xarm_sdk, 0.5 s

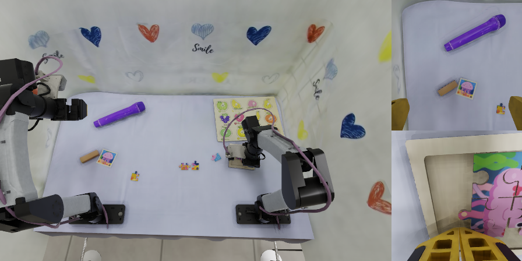R 208 -274 15, -3 -1 -100, 99 -13 -2, 0. L 268 352 308, 47 0 -89, 1 -100 1, 94. Camera -114 -46 907, 46 -1 -89, 0 -100 1
right.set_servo_cartesian([207.6, -273.7, 14.7, -178.6, 0.5, 82.8])
right.set_gripper_position(0)
left.set_servo_cartesian([267.7, 352.2, 307.9, 179.4, -27.7, 0.8])
left.set_gripper_position(850)

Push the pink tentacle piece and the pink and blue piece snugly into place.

right.set_servo_cartesian([212.7, -273.5, 16.0, -179.6, 0.3, 82.8])
left.set_servo_cartesian([267.6, 352.2, 307.8, 179.4, -27.7, 0.8])
